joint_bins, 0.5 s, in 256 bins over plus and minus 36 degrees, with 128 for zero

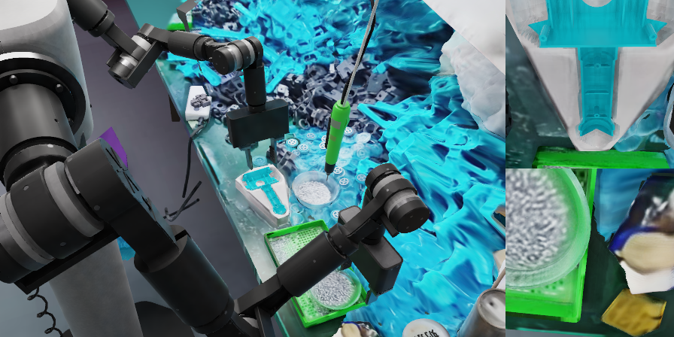R joints -70 75 100 -107 14 130 -7, 480 -427 124, 0 1 -100, 2 -100 -1, 80. L joints -125 -103 155 -82 -32 94 -160, 469 -18 106, -1 -22 -98, 100 -4 0, 56. Camera 28 -897 1026, 31 65 -69, 90 -43 0

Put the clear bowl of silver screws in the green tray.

128 128 128 128 128 128 128 255 135 133 106 99 136 158 137 192
